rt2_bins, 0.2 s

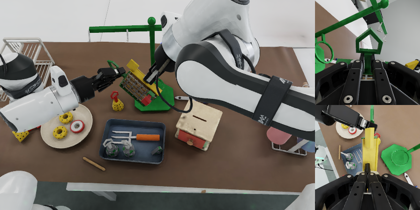R 382 43 360, 13 47 -87, 89 -45 -11, 0. L 437 138 323, 64 -75 -16, -19 -36 91, 13. Camera -14 -2 856, 52 2 -85, 3 -100 0

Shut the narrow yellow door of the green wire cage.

0 127 132 122 125 121 124 255 128 128 128 128 128 128 254
